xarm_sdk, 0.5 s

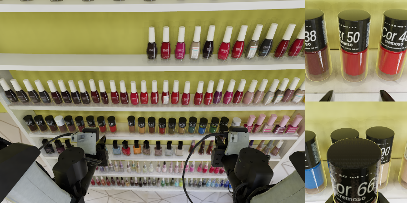R 421 -226 42, 99 0 -17, 0 -100 0, 28. L 425 190 27, 98 -1 -18, -1 -100 0, 33. Camera 50 -14 505, 77 3 -63, 3 -100 -1
right.set_servo_cartesian([420.8, -226.4, 42.2, 178.5, -80.1, 1.4])
right.set_gripper_position(238)
left.set_servo_cartesian([424.7, 189.5, 26.9, -178.9, -79.5, -1.4])
left.set_gripper_position(284)

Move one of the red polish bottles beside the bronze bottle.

right.set_servo_cartesian([420.8, -226.3, 42.0, 178.7, -80.1, 1.2])
right.set_gripper_position(150)
left.set_servo_cartesian([455.1, 192.1, 25.9, -179.1, -80.1, -1.1])
left.set_gripper_position(275)
